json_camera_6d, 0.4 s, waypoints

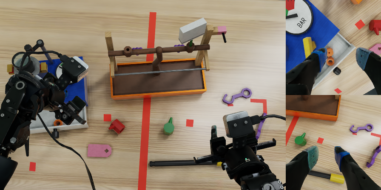R 172 71 781, -17 -50 85, 97 -22 7, 23. L -168 16 843, 23 10 97, 76 61 -24, 45. Camera 910, 0 -33 -94
{"right": {"position": [0.172, 0.071, 0.781], "rotation": [-0.150, -0.840, -0.522, 0.973, -0.218, 0.071], "gripper": 0.023}, "left": {"position": [-0.168, 0.016, 0.843], "rotation": [0.614, -0.787, -0.062, 0.756, 0.609, -0.239], "gripper": 0.045}}

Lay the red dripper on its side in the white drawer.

{"right": {"position": [0.172, 0.071, 0.781], "rotation": [-0.151, -0.839, -0.522, 0.973, -0.219, 0.069], "gripper": 0.022}, "left": {"position": [-0.067, 0.071, 0.876], "rotation": [0.667, -0.737, 0.110, 0.739, 0.637, -0.220], "gripper": 0.046}}
